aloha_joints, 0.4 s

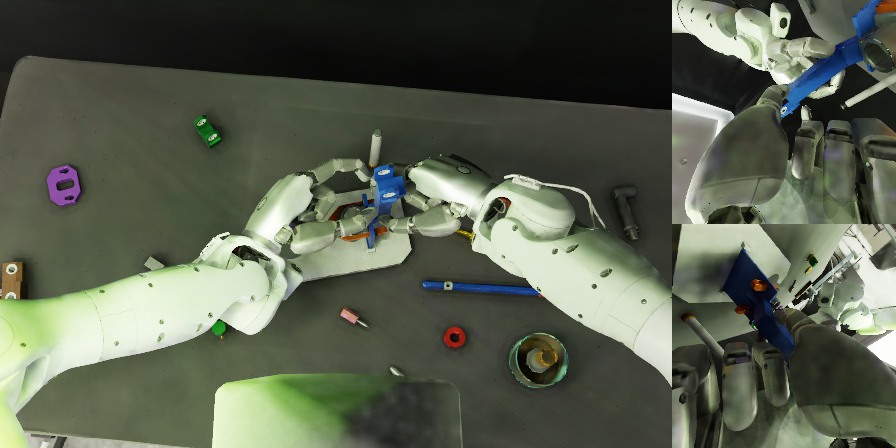R joints 71 -44 -7 77 -71 -4 20, 480 -64 109, -12 72 -69, -99 -17 -1, 24, tips -49 -75 198, -48 -107 197, -29 -73 101, -9 -77 96, 10 -85 87. L joints 81 -34 -28 89 -27 -46 26, 476 -39 173, 17 -95 -26, 98 18 -1, 38, tips -47 73 197, -46 119 196, -23 80 98, -2 81 92, 15 86 84. Camera 175 2 1053, 28 0 -96, 0 -100 0
[1.409, -0.589, -0.484, 1.548, -0.469, -0.794, 0.452, 0.40, -0.047, 0.073, 0.197, -0.046, 0.119, 0.196, -0.023, 0.080, 0.098, -0.002, 0.081, 0.092, 0.015, 0.086, 0.084, 1.244, -0.762, -0.118, 1.351, -1.248, -0.074, 0.341, 0.26, -0.049, -0.075, 0.198, -0.048, -0.107, 0.197, -0.029, -0.073, 0.101, -0.009, -0.077, 0.096, 0.010, -0.085, 0.087]

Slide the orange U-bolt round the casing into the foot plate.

[1.338, -0.533, -0.399, 1.489, -0.553, -0.787, 0.382, 0.34, -0.047, 0.074, 0.197, -0.046, 0.119, 0.196, -0.023, 0.080, 0.098, -0.002, 0.081, 0.092, 0.015, 0.086, 0.084, 1.244, -0.762, -0.118, 1.351, -1.248, -0.074, 0.341, 0.00, -0.049, -0.075, 0.198, -0.048, -0.107, 0.197, -0.029, -0.073, 0.101, -0.009, -0.077, 0.096, 0.010, -0.085, 0.087]
